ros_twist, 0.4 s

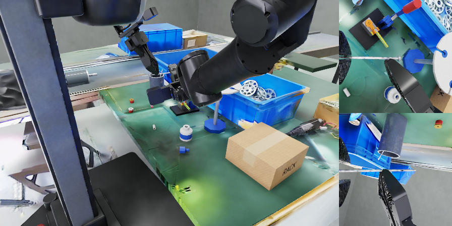R 256 51 210, 37 92 -14, -14 20 97, 22. L 226 115 201, 31 -46 -83, -83 -56 0, 3. Camera -246 -626 523, 51 70 -50, 81 -59 0

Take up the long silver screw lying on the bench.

right_twist: {linear: {x: 0.004, y: 0.006, z: -0.002}, angular: {x: 0.01, y: 0.00, z: 0.01}}
right_gripper: {position: 0.000}
left_twist: {linear: {x: 0.000, y: 0.000, z: 0.000}, angular: {x: 0.00, y: 0.00, z: 0.00}}
left_gripper: {position: 0.000}
